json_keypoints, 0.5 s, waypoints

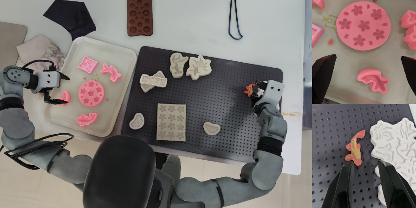R 370 -366 63, 65 -11 -75, -16 -99 2, 27. L 239 322 81, 11 -57 -82, -98 -21 2, 81. Camera 107 -36 774, 21 4 -98, 21 -98 0
{"right": {"points": [292.0, -352.3, 153.4, 373.8, -342.6, 63.0, 366.4, -389.5, 63.7]}, "left": {"points": [225.3, 390.3, 178.9, 189.3, 311.4, 81.8, 288.0, 333.1, 80.2]}}

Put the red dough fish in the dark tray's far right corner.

{"right": {"points": [274.0, -341.7, 181.4, 360.3, -328.7, 95.5, 353.6, -376.3, 95.1]}, "left": {"points": [225.2, 389.0, 179.4, 188.5, 310.8, 81.9, 287.6, 332.2, 80.1]}}
